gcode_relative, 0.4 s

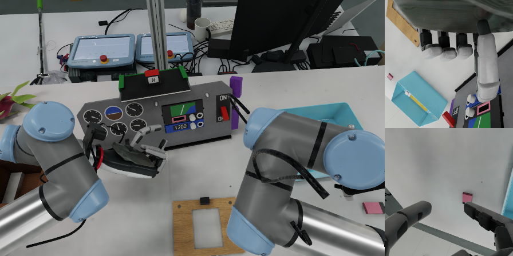R 409 -448 174, -41 -41 -81, 91 -14 -39, 45, tips -6 73 238, -4 140 228, -24 81 150, -42 83 144, -64 89 139. L 611 25 125, 74 -65 -14, -39 -26 -88, 37, tips 5 84 232, 1 144 224, 19 91 151, 38 92 152, 53 88 141. Camera 216 -44 794, 53 -4 -85, -6 -100 1

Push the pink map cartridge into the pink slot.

T1 G91 G1 X-18.0 Y-90.8 Z-85.4 A-16.4 B-10.5 C3.8 S54.8
T1 M100 (thumb) 0.2 -0.9 0.2
T1 M100 (index) 0.1 0.9 0.2
T2 G91 G1 X0.0 Y0.0 Z0.0 A0.0 B0.0 C0.0 S45.1
